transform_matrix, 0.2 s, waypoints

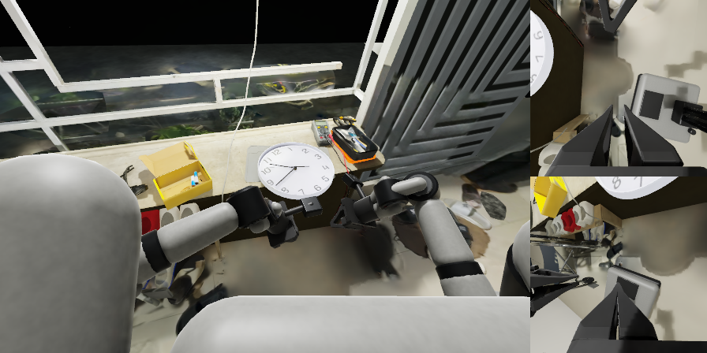R 425 -142 125, 16 53 -83, 18 -85 -50, 0. L 386 -22 122, 11 -46 -88, -97 -23 0, 16. Base. Camera 66 61 684, 69 -2 -72, 0 -100 2
right matrix: 0.970 0.181 0.162 0.425 0.069 -0.845 0.530 -0.142 0.232 -0.503 -0.833 0.125; gripper: 0.000
left matrix: 0.201 -0.974 0.108 0.386 -0.858 -0.228 -0.460 -0.022 0.473 0.000 -0.881 0.122; gripper: 0.016
base: 0.000 0.000 0.000

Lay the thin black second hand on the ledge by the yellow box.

right matrix: 0.970 0.181 0.162 0.425 0.069 -0.845 0.530 -0.143 0.233 -0.503 -0.833 0.125
left gripper: 0.017
base: 0.010 0.001 -0.005
